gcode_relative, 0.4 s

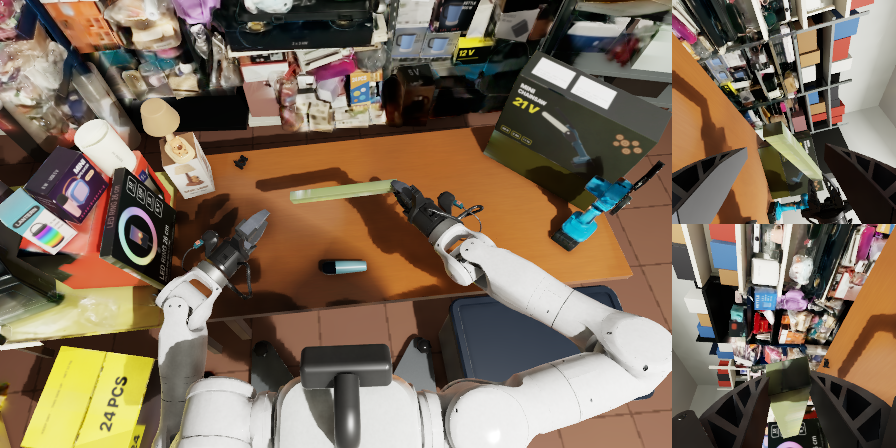R 512 -124 304, 81 57 -11, 1 -20 -98, 26. L 449 188 277, 80 -60 -4, -11 -21 97, 76. Camera -28 1 1153, 47 1 -88, -1 -100 -2

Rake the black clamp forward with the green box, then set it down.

T1 G91 G1 X8.8 Y12.9 Z-26.3 A10.8 B-0.4 C1.7 S0.0
T2 G91 G1 X26.2 Y-30.9 Z-4.0 A-9.8 B4.1 C-0.5 S69.8
